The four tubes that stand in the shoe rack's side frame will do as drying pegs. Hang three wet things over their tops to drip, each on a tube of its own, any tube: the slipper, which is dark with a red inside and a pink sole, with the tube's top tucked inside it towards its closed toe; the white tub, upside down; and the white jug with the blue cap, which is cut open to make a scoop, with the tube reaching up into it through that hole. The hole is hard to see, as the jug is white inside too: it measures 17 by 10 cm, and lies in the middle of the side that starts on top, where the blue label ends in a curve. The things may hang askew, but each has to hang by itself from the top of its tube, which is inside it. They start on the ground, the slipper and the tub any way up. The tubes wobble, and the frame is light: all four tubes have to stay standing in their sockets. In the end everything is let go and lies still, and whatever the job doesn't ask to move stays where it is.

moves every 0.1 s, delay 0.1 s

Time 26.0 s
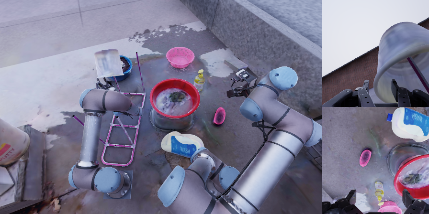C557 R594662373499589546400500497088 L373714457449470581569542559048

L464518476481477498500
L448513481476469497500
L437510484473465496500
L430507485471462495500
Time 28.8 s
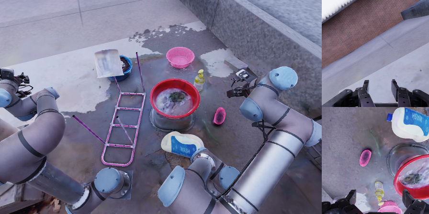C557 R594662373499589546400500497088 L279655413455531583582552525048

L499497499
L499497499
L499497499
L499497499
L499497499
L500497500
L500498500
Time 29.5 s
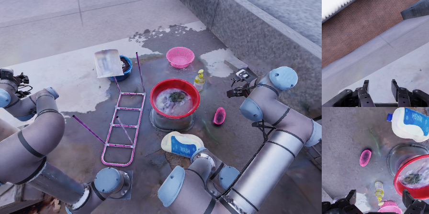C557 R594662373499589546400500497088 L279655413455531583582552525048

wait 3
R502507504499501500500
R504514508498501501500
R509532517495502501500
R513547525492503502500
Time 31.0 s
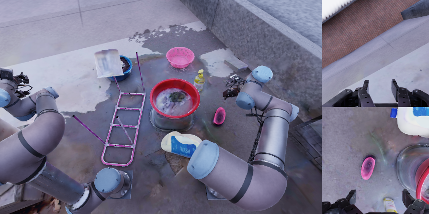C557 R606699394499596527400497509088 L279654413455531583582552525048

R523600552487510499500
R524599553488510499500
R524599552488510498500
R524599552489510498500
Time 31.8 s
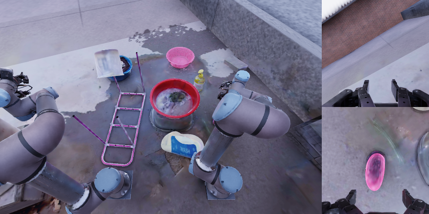C557 R618747418503600506403502526088 L279654413455531584582552525048

R515575531493508498500
R511560523494506498500
R507540515496504499500
R504525509498502499500
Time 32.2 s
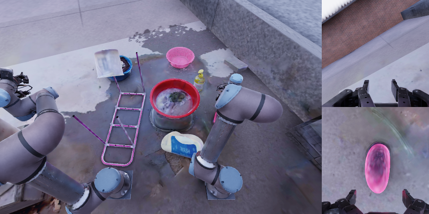C557 R622764426505600500405505532088 L279654413455531584582552525048

R502514505
R501507503
R500503502
hold
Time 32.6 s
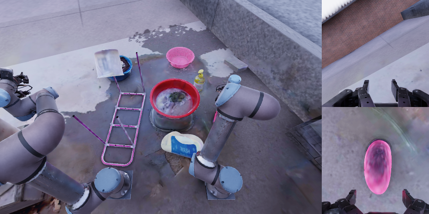C557 R623770428506600498406506534088 L279654413455531584582552525048

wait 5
R501507499
R502514499500501500500
R504527499
R505540498500502500500
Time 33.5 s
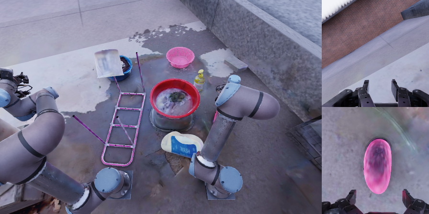C557 R623772428506600498406506534088 L279654413455531583582552525048

R505549498
R505555498
R504554498
R504552497
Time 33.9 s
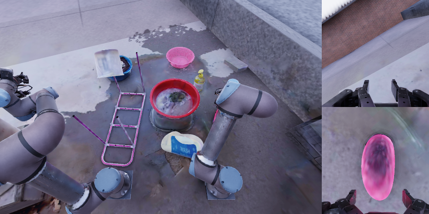C557 R624782428506600498406506535088 L279654413455531583582552525048

R503542497
R503534497
R502523498
R501515498
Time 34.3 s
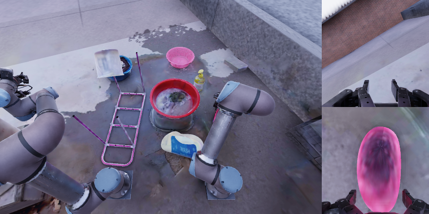C557 R625793428506600498407506535088 L279654413455531583582552525048

R501509498499500501460
R501505499499500500460
R501503499500500500460
hold
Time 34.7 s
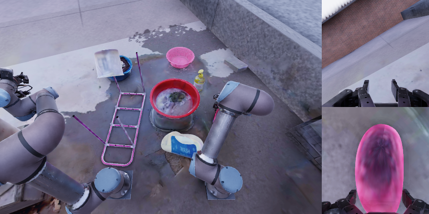C557 R625796428506600498407506535082 L279654413455531583582552525048

R500501499500500500460
R500501499500500500460
R500501498500500500460
hold
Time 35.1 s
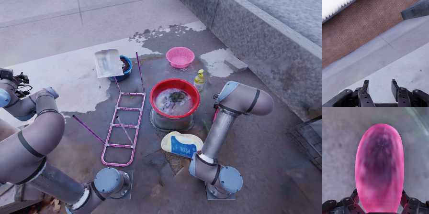C557 R625796428506600498407506535077 L279654413455531583582552525048

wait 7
R500494498
R500487498
R497469501500499501490
R495451505501498501490
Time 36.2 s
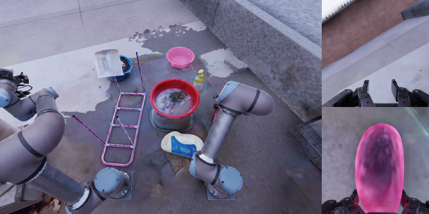C557 R625795428506600498407506535077 L279654413455531583582552525048

R487432513502494501490
R479418520504491501490
R470407528506487500490
R463400534507484500490
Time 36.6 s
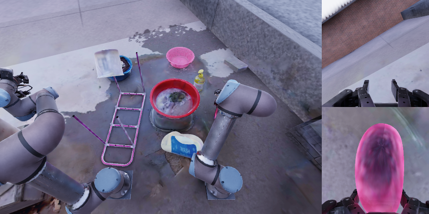C557 R622781430505600500405505531077 L279654413455531583582552525048

R458396537508482500490
R455395539509481500490
R452394540510481500490
R450394541510481500490
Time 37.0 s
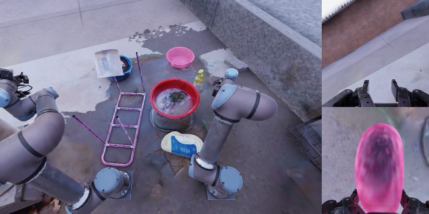C557 R613757439505600507402504518077 L279654413455531583582552525048

R447395541510481500490
R445396541510482500490
R441399541510483501490
R438401540511484501490
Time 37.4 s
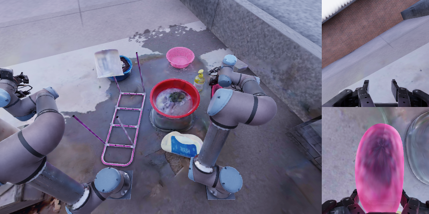C557 R601732450503599516400503503077 L279654413455531583582552525048

R432404539511485502490
R428407538511486503490
R421412536511488504490
R416416534511489505490
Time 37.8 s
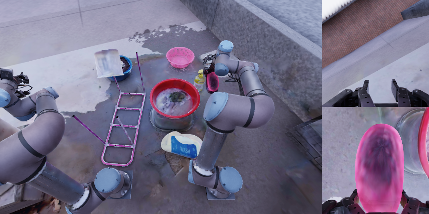C557 R585709460500597525400502490077 L279654413455531583582552525048

R410422531511491506490
R406426529511492506490
R401432526510492507490
R399436524510493508490
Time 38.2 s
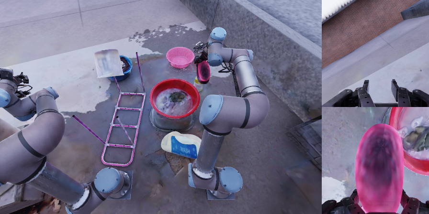C557 R565690469493594533402499482077 L279654413455531583582552525048

R396438522511493508490
R394440520512494508490
R393441519513494508490
R393441518514494508490
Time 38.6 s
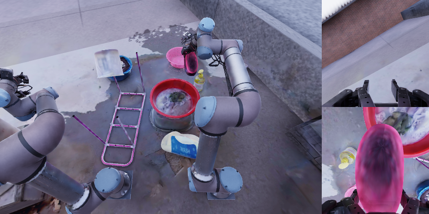C557 R543677474486591540403496477077 L279655413455531583582552525048

R393441518516494507490
R393441517518494507490
R393441517520493507490
R393441517522493507490
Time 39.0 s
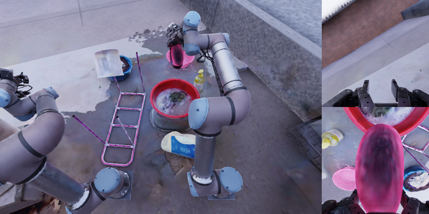C557 R514661480478583552405493471077 L279655413455531583582552525048

R393441517524493507490
R392441516525494507490
R392442513527494508490
R391443511529494509490
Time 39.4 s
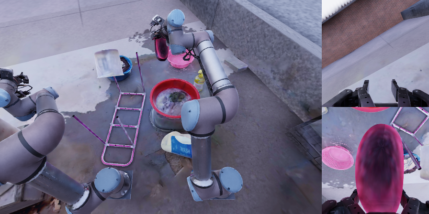C557 R489647485471570565407495464077 L279655413455531583582552525048

R396447506529495509490
R400451502528495510490
R418460499523496509490
R434468497519497507490
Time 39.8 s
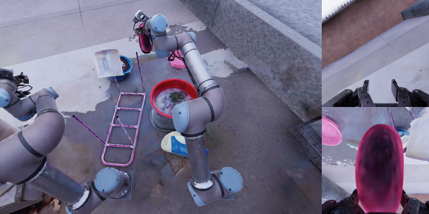C557 R463634488463550578409497459077 L279655413455531583582552525048

R456479497513498505490
R473487498508499503490
R486493499504499502490
R493497499
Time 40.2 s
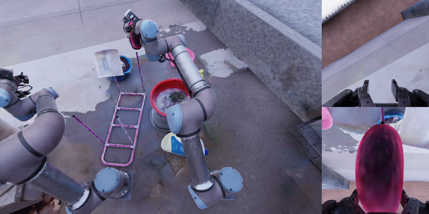C557 R451628487460538583410499457077 L279655413455531583582552525048

R497499500
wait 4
R500504499
R500508499
R501518498501500500490
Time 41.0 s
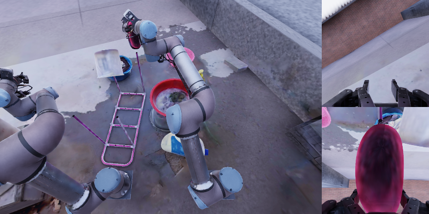C557 R450628487459537583410498456077 L279655413455531583582552525048

R501525496
R502532494502500501490
R502540493
R502545493502501501490
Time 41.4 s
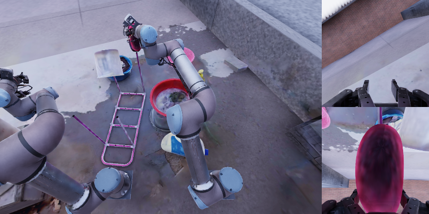C557 R450634487459537583410498456077 L279655413455531583582552525048

R502548492
R501549494502501501490
R501550495
R499550498
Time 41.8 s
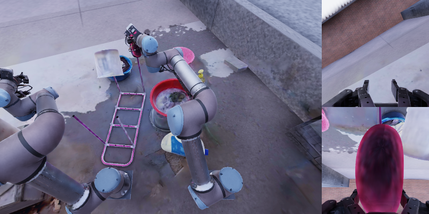C557 R450645486459535584410498457077 L279655413455531583582552525048

R498550500
R498549502
R497549504
R498542503
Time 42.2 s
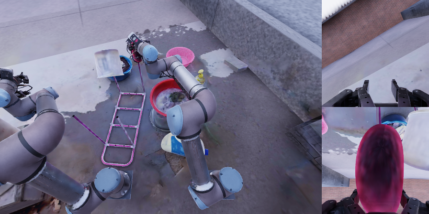C557 R450655485459534585410498457077 L279655413455531583582552525048

R499537502
R499529501
R500522500
R500515500
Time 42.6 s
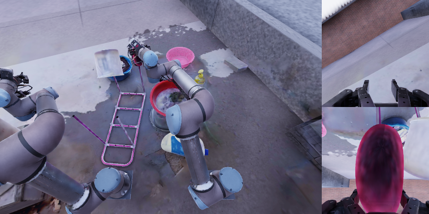C557 R449665486459534585410498457077 L279655413455531583582552525048

R500509500
R500506500
R500504500
R500503500
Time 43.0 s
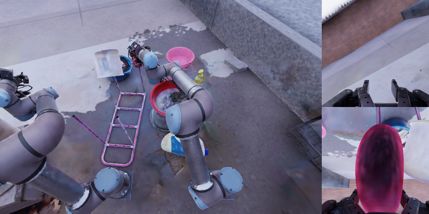C557 R449668486459534585410498457077 L279655413455531583582552525048

R501502500
R501502500
hold
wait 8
R500499500501500500514
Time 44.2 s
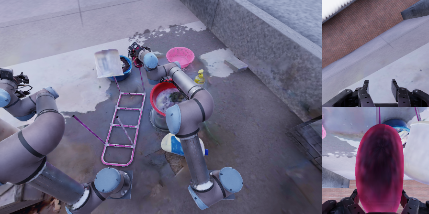C557 R449669486459534585410498457077 L279655413455531583582552525048

R500500500501500500511
R500500500501500500511
R500501500500500500511
R499501500500500500508
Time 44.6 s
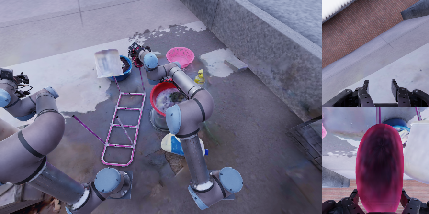C557 R449668486459534585410499457083 L279655413455531583582552525048

hold
hold
hold
hold
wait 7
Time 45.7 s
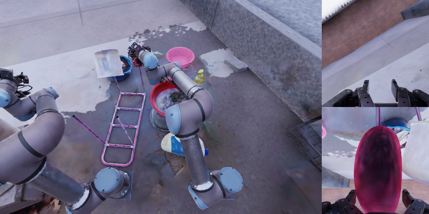C557 R449669486459534585410499457087 L279655413455531583582552525048

R503498495
R505496491
R511491480
R515485470
R522482459499500500500
R528480450498500501500
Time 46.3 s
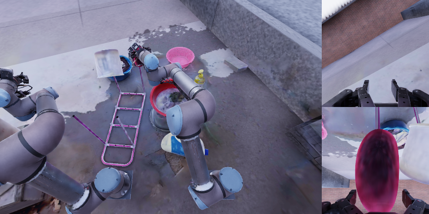C557 R451668482459534585410499457087 L279655413455531583582552525048

R539486443493501503500
R548492438489502504500
R560505433481504507500
R570517430475505509500
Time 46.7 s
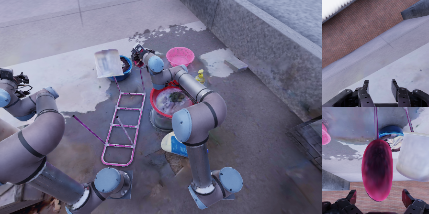C557 R459664469459537583410495458087 L279655413455531583582552525048

R577528427471507511500
R581535424468508512500
R583540423467510513500
R584543423467511513500
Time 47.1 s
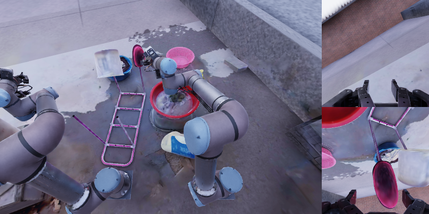C557 R476670452459552575409478465087 L279655413455531583582552525048

R584545423467512514500
R585547424468513514500
R585547425468514514500
R586547425468514514500
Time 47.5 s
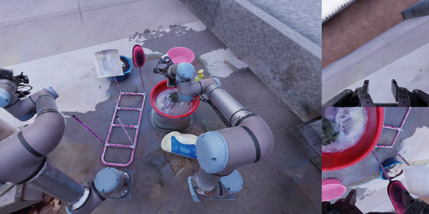C557 R496680434459566563410460483087 L279655413455531583582552525048

R586546426468515515500
R586545426468515515500
R585544426468517516500
R585544426468518517500
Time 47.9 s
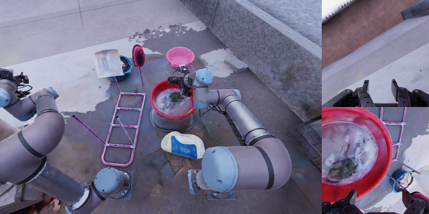C557 R517692416457576549415448506087 L279655413455531583582552525048

R583545425468519517494
R582546425468520518494
R579549425468521519492
R577551425469522519490
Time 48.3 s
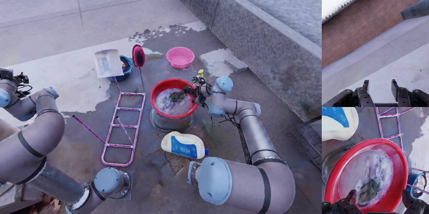C557 R537703398452581534426442533085 L279655413455531583582552525048

R573555426469523520500
R570559427470524520500
R566564428470524520500
R563567429470524521500
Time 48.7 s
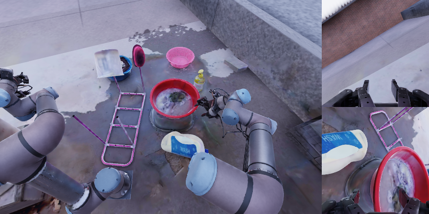C557 R556716380444580523444444561077 L279655413455531583582552525048

R560571429470524521500
R558574430469524522500
R554577431469524523500
R552579431469524524500
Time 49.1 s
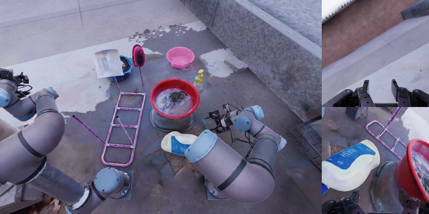C557 R571733363435574516468455583077 L279655413455531583582552525048

R547581431469523525500
R543583431469523526500
R535581435471522525500
R528578439472521525500
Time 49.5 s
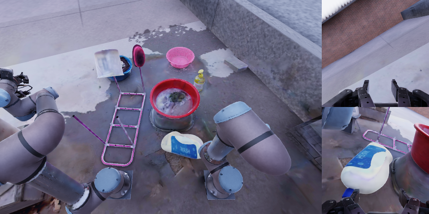C557 R584753347423563512494474596077 L279655413455531583582552525048

R519565449478517521500
R511553459482514517500
R505535473488509511500
R502521483493505507500
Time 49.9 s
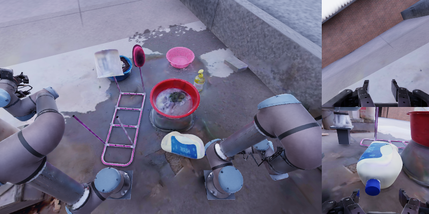C557 R589770334415550513512495599077 L279655413455531583582552525048

R500511491496503504500
R500506496
R500503498
hold
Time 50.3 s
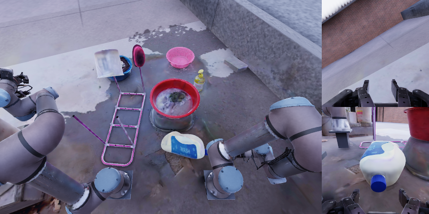C557 R590774331413547513515500599077 L279655413455531583582552525048

hold
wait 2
R496503501
R490505502
R480511503
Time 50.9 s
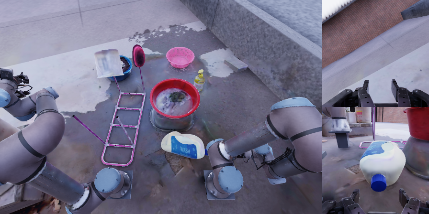C557 R590774331413547514515500599077 L279655413455531583582552525048

R470515505
R462519506
R457522506
R457522506
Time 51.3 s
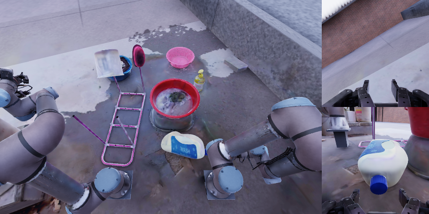C557 R584778332413547514515500599077 L279655413455531583582552525048

R459521505
R466517504
R472513503
R481508502500500500460
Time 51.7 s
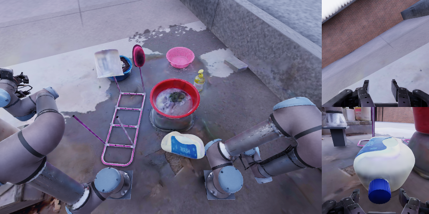C557 R575783333413547514515500599077 L279655413455531583582552525048

R487505502500500500460
R492502501500500500460
R495501501
R497500500500500500460
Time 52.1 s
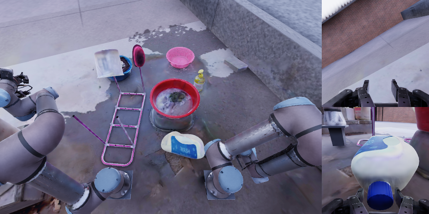C557 R571785334413547514516500599055 L279655413455531583582552525048

R498500500500500500460
R498499500500500500460
R498499500500500500460
R498499500500500500460
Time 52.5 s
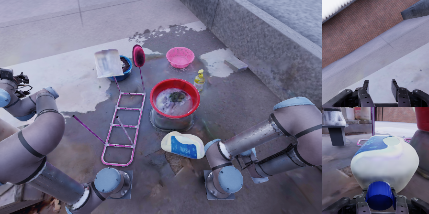C557 R571785334413547514516500599046 L279655413455531583582552525048

R499493500
R499486500
R497468502500498502490
R494452504498496504490
R488432509495491509490
